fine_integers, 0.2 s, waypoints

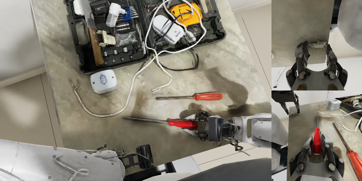R 205 -158 28, 36 90 -25, 93 -37 0, 27. L 136 99 16, -6 -3 -100, -100 6 5, 58. Camera 224 11 814, 17 -5 -98, -28 -96 0
20466,-15759,2770,-17028,-11538,-13114,2733,13637,9936,1644,21101,-22415,-248,5754

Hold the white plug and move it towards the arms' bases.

20446,-15754,2674,-17050,-11547,-13087,4606,13656,9814,1656,21103,-22426,-254,7032
